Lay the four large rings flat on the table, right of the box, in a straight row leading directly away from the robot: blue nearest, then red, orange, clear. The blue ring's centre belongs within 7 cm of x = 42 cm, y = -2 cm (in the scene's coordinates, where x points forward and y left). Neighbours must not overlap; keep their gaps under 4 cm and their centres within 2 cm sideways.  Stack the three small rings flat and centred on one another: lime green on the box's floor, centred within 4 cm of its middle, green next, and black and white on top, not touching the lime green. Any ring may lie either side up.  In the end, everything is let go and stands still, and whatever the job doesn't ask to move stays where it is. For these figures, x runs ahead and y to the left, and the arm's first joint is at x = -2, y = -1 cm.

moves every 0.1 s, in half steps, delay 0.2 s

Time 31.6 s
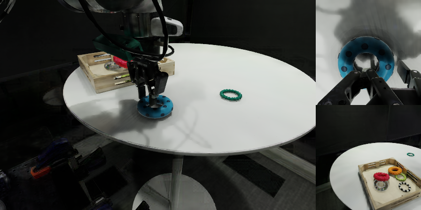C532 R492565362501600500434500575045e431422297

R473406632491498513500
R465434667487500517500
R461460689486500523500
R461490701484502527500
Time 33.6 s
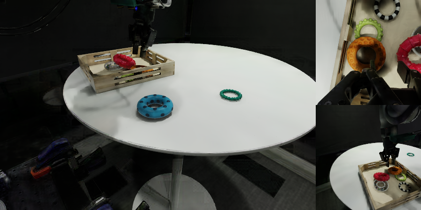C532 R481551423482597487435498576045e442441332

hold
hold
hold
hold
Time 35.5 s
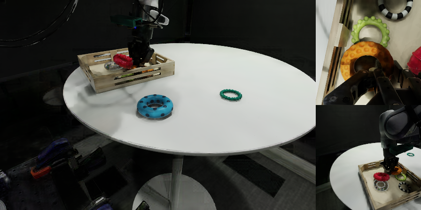C532 R479566421481597485434499575025e443445336

R498502494
R498502494
R498502494
R496502494
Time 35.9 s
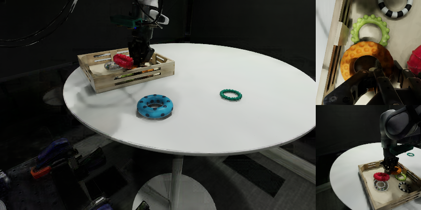C532 R479565421482597486434499575025e443444335

R498502496
R498502496
hold
hold
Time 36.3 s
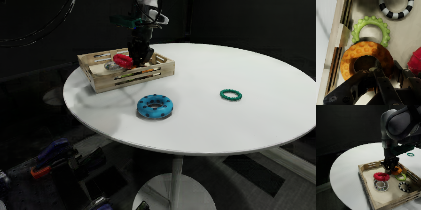C532 R479565421483598487434498575025e443443335

R499480508
R499460518
R500418536500500498490
R504378554
R535364542504502494490
R568368524503502492490
R615404480505504488490
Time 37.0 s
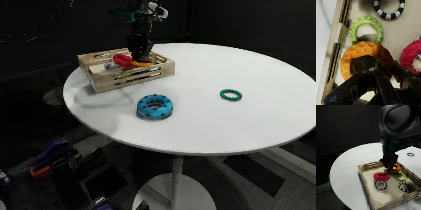C532 R479558424483598487433498574025e442442334

R655434446505504486490
R679468420505502484490
R684490409507500484490
R678512406509498481490
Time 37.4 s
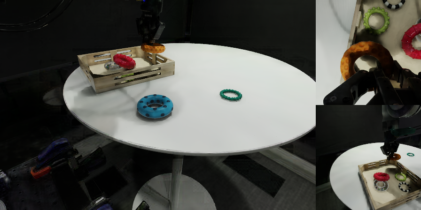C532 R493545422487599492435497576025e443439330

R668526407509498481490
R650550412507496482490
R639568421505496484490
R599582449503496486490
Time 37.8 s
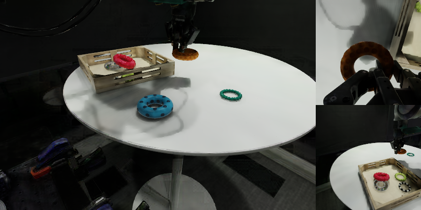C532 R520548408493600498435497576025e449439325

R565594476501496490490
R534578500499496492490
R519558513500496494490
R515526517
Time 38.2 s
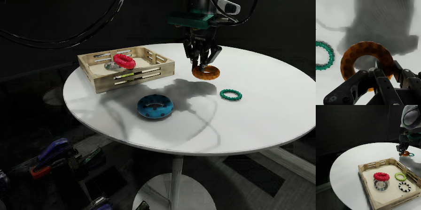C532 R533561397498600500435499576025e454442324

R515504515
R515490515
R513488515
R513488515
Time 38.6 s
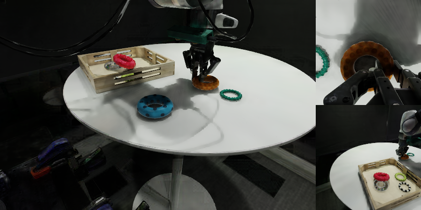C532 R534568397498600499435499576025e456445327

R513488515
R513488513
R511490509
R508496503
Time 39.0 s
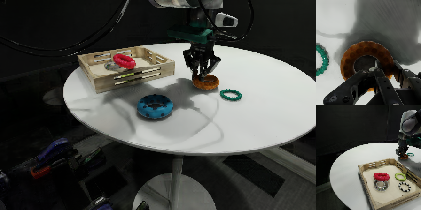C532 R534567398499600500434499575025e456445327

R504500500
hold
R500504498
R500504498
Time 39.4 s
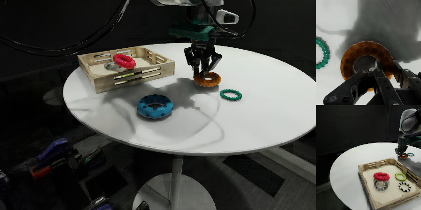C532 R535565399501600500433500575025e456445327

hold
hold
hold
hold
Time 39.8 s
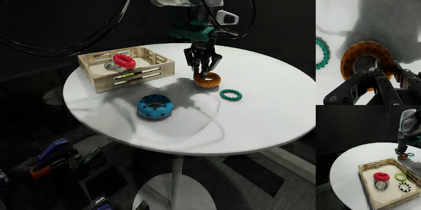C532 R535566399500600500433500575025e456445327

hold
hold
R500500500500502500514
R500500500500502500514
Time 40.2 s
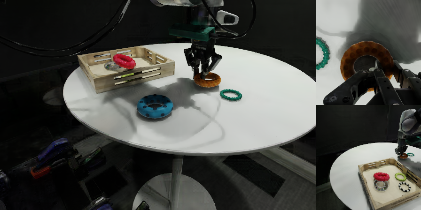C532 R535566399500600500433500575025e457445327

R500500500500502500514
R500500500500502500508
hold
hold
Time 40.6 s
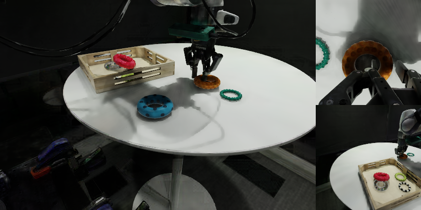C532 R535566399500600500434500575039e457445327

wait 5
R500482500
R500464500
R507438485500494500500
R514418469500490500500
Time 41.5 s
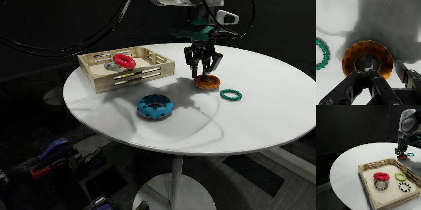C532 R535566399500600500434500575039e456445327

R531414428500470500491
R547420393502450500491
R554444374502444502493
R549470368502444502500
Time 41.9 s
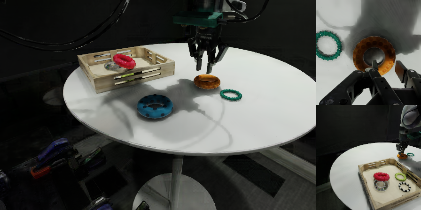C532 R539556395501600499429501571034e456442323

R525500400502458502500
R504520434502472502500
R488518471502482500500
R484510493504488498500
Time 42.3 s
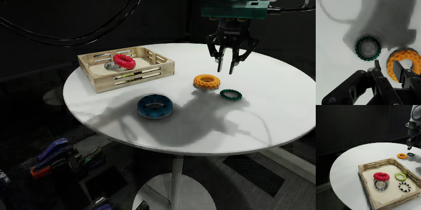C532 R550552378500600499416501554030e458439316

R486502503504490498500
R488498503504492498500
R490498501504492496500
R492498499504494496500
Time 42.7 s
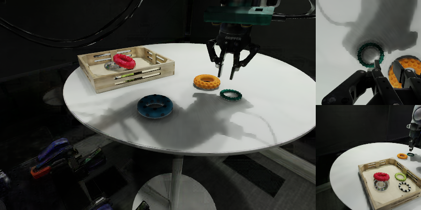C532 R549554375499600498414500551030e458439315

R492496499504494498500
R492494497
R492494499
R496496500
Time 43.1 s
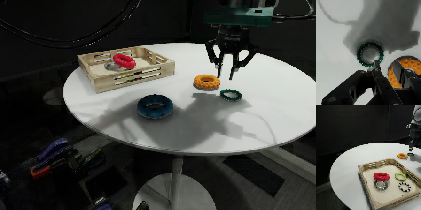C532 R548554376500600499413500549030e458439315

hold
hold
R500502504
R502502504
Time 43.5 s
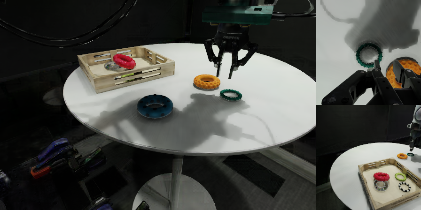C532 R548553375500600500412500548030e457438314

R502502504
R502502504
R502502504
R502502504
R502502504
R504524502
R504544502
R506566500
R504582500
R504574498
R504558498
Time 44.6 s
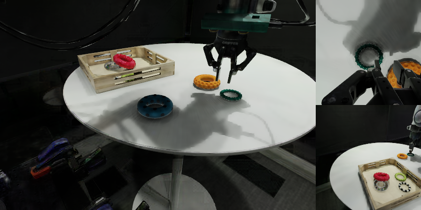C532 R548557375500600500412500548030e458439315

R504534500
R504514500
R504504500
R504500500
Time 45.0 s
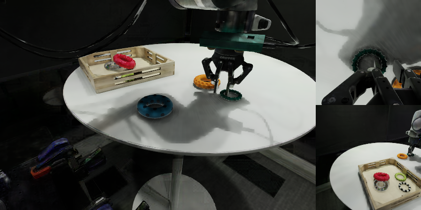C532 R548567375500600499412500548030e461442318

hold
hold
hold
hold
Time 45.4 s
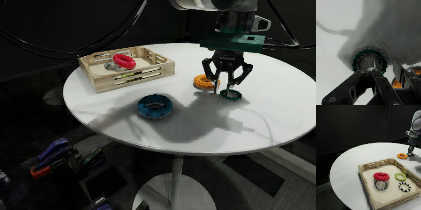C532 R548567375500600500412500548030e461442318

hold
hold
hold
hold
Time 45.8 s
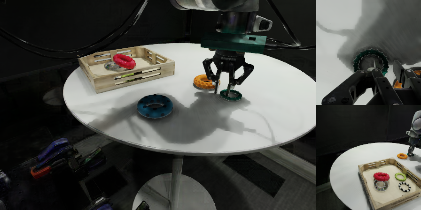C532 R548567375500600500412500548030e461442318

hold
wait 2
R502500500500502500470
R502500500500500500470
R500500500500500500473
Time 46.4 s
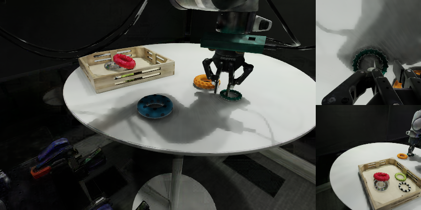C532 R548567375500600500412500548029e461442318

R500500500500500500482
R500500500500500500488
R500500500500500500488
R500500500500500500488
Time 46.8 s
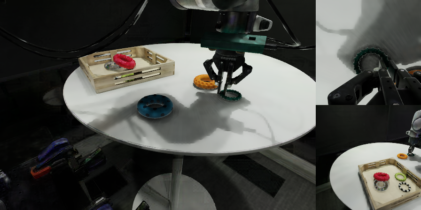C532 R548567375500600500412500548013e461442318

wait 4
R498478502
R494458502
R461426517498502500490
R424398527
R379384542496506502490
R347382550496510500490
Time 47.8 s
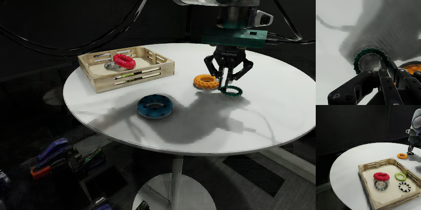C532 R548563377501600501412500548013e459441317

R325394548496512500490
R318408540494512498490
R318420532492512499490
R321428528492512497490
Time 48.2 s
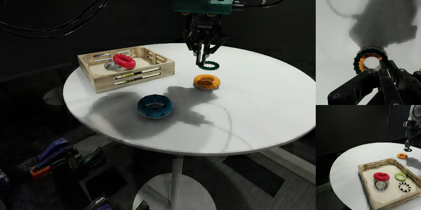C532 R529547390499600503414497550013e449433314

R326438530492514497490
R328444530492514497490
R330454531492514497490
R330462533492514495490
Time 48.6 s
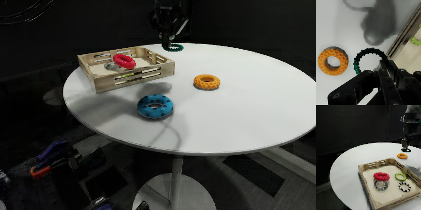C532 R503536402498600503416496554013e437427310

R348488528492514495490
R365510523492512495490
R414556504492512495490
R457592491493510492490
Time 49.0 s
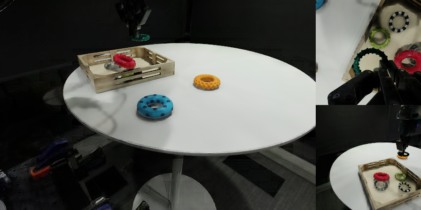C532 R477531412497600503419496558013e430425308

R493624482495510492490
R507644482495508492490
R509626483495506492490
R509600485495506492490
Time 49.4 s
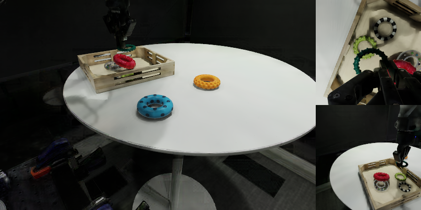C532 R468543414497600502421496561013e430426311

R509556487495504492490
R509524489497504492490
R509504487497502492490
R509496487497502492490
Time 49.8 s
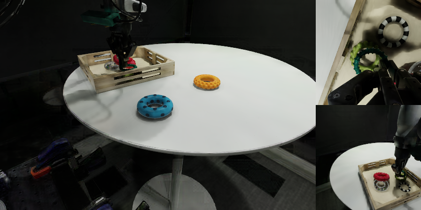C532 R468558413497600501421497562013e433429318

R509496485498502494490
R509496485498502494490
R505496488498502494490
R501496490
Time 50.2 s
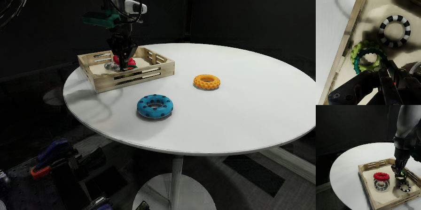C532 R468559413498600501422498562013e433429318

R497496492
R495496492
R496498494
R498500496
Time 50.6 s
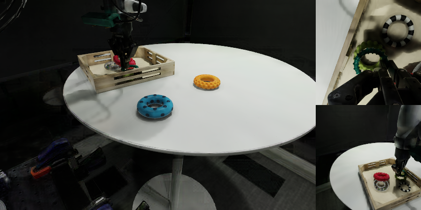C532 R469558412500600500422500563013e433429318

hold
hold
hold
hold
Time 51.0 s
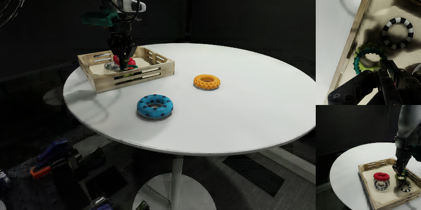C532 R469558411500600500422500563013e432429317

R502514502
R502528502
R502534502
R502538504
R502530506
R502522506
R503514508
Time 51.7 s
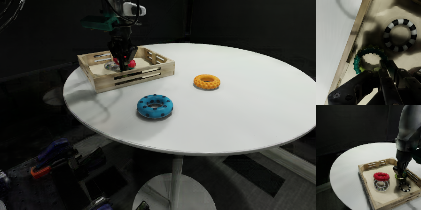C532 R468561411500600500422500563012e433429318

R503510508
R503508508
R503508508
R502508506
R502506506
R502504506
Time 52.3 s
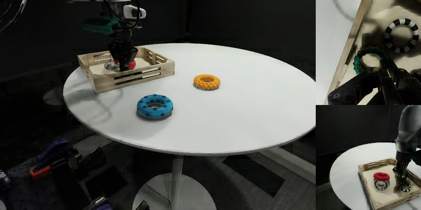C532 R468563411500600500422500563012e433430319

R502502506
R502498506
R502498504
hold
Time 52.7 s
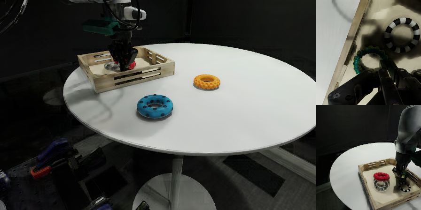C532 R469563411500600500422500563012e433430320

hold
hold
hold
hold
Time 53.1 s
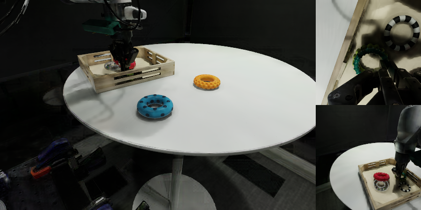C532 R469563412500600500422500563012e434430320

R500500498498500500519
R500500498498500500519
R500500498500500500519
R500500498500500500517
R500500498500500500508
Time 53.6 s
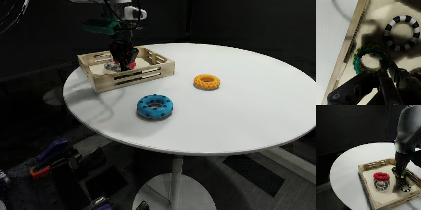C532 R469563412500600500422500563019e434430320

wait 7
R498480498
R498458498
R497430514500498506500
R494406532501496512500
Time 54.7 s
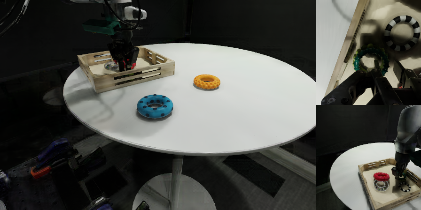C532 R469563412500600500422500563032e434430320

R485400579506486536515
R474406620510476557515
R472434644513472567512
R477464660513472567500
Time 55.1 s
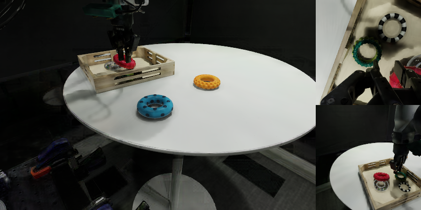C532 R468551416493600499421496561038e434430319

R479508636509478551500
R477534612508484536500
R481534575508490524500
R483518549507494516500
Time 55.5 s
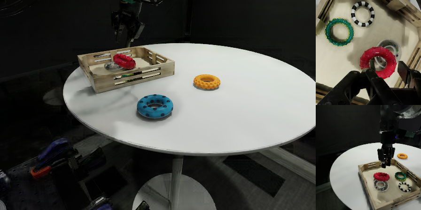C532 R465544432468595499419473552046e441438328

R488498533509496511500
R491486523509498511500
R491484519509498509500
R491488515509498509500
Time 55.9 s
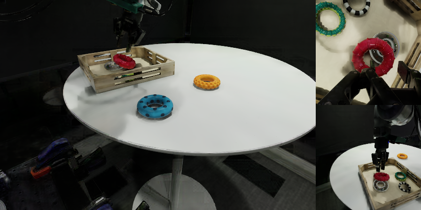C532 R464549438464593498419470550046e444444335

R493494511507498508500
R496498506504498506500
R498500504
hold
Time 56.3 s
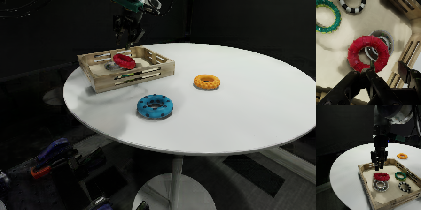C532 R463547440461592501420466549046e445444334

hold
hold
hold
hold
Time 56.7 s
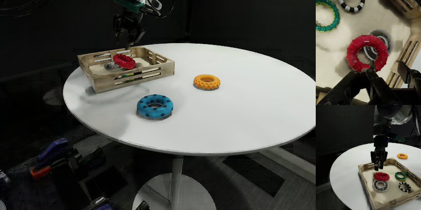C532 R463547440460592501420464548046e445445335

hold
R490520501498500498500
R480540503496500494500
R470564504496500494500
R466580504497500492500
R474574502497502492500
R482560497497504492500
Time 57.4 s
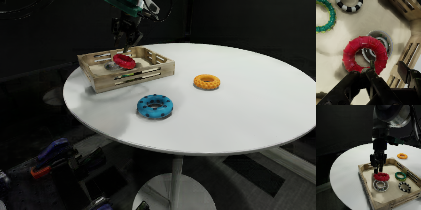C532 R460551441459591500419464547046e445446336

R494536494499504492460
R500518494499504492460
R504506494499504492460
R501506492499504492467
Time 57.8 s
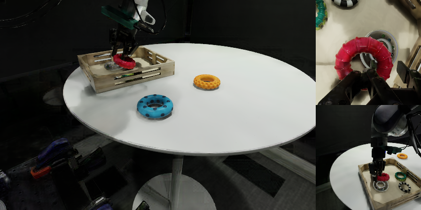C532 R456560442459591499419465547038e445449339

R503506492499504492473
R503504492499504492473
R501504492499504492473
R501504492499502492490
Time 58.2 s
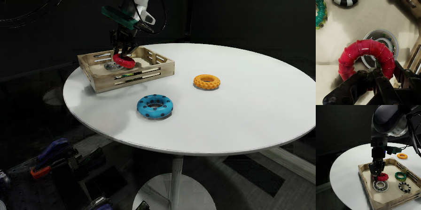C532 R456560442460592499419465548027e445449339

R501504492
R501504492
R501504492
R501504492
